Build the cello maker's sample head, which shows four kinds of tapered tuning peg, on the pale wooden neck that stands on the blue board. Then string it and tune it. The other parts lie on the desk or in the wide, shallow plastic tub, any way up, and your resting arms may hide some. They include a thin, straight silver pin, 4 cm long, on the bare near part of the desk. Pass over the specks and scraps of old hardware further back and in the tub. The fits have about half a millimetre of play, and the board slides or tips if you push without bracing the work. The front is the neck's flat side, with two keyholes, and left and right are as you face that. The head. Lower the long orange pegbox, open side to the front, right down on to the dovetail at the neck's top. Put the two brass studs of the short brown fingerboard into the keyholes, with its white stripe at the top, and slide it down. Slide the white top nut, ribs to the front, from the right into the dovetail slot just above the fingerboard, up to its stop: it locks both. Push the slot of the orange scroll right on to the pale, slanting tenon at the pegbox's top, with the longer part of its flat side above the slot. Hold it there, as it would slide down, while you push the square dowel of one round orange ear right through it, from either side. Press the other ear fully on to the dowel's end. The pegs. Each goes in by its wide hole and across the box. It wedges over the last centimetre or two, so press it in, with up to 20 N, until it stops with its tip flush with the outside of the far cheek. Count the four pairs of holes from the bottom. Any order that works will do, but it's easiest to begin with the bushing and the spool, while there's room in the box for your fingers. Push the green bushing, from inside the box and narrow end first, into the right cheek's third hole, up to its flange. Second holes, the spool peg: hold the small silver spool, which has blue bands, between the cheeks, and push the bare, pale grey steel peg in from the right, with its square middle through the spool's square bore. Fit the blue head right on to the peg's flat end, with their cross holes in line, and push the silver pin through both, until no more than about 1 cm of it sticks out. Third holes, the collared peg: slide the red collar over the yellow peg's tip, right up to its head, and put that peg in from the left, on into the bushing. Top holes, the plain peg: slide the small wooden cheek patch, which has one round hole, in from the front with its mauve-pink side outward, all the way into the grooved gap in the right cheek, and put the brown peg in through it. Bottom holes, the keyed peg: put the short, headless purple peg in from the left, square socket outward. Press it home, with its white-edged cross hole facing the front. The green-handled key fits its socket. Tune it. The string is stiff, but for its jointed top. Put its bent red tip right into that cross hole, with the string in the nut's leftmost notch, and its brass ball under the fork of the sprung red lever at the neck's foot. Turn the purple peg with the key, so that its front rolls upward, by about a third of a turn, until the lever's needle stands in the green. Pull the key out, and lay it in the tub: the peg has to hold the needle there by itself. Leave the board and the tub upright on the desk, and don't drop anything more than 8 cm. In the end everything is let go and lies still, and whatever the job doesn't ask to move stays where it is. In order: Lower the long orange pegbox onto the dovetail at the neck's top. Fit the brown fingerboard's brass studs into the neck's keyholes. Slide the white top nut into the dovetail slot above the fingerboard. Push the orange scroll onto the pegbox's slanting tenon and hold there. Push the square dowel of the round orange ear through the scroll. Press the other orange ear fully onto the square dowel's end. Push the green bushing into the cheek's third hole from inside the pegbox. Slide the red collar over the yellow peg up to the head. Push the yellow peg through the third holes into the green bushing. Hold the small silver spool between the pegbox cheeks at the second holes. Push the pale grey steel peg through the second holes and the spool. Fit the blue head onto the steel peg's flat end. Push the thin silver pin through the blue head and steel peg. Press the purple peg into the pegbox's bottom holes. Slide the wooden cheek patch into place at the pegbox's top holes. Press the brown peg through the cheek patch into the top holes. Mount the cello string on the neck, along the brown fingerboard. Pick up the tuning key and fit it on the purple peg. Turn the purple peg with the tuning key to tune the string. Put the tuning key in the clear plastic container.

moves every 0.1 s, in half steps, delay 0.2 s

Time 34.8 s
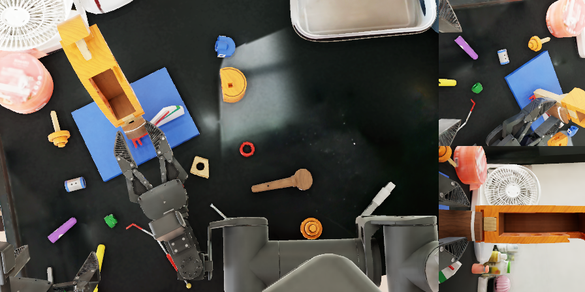C581 R463708293457501590590499543042e573692234 L439707241516582555599487491108e420647131

R497500510e495498522
R499500504e498498520
hold
hold
hold
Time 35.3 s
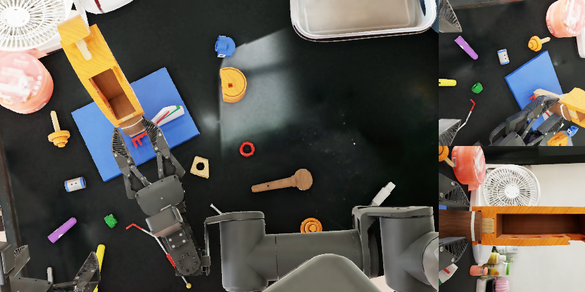C581 R462709294457501590590498543042e572692237 L439707241516582555599487491108e420647131

hold
R499506502
R499512502
R499512502
R502514501e499498518
R502512501e497496522
R500514500
